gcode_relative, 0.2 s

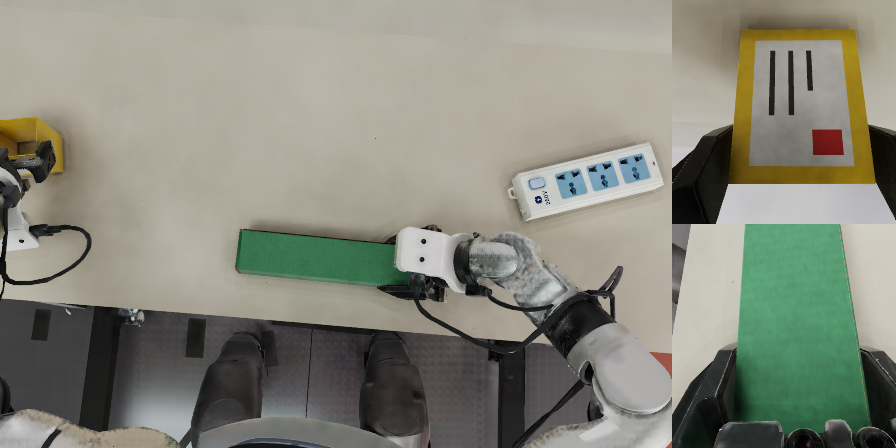R 250 -62 15, -4 74 -67, 100 4 -1, 51. L 322 406 55, 68 17 -72, -24 97 0, 69. Camera 132 -12 852, 19 3 -98, 14 -99 0

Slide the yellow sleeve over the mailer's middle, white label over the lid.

T1 G91 G1 X0.0 Y0.0 Z0.0 A0.0 B0.0 C0.0 S38.4
T2 G91 G1 X-0.1 Y0.6 Z0.0 A-0.1 B-0.2 C0.2 S58.9
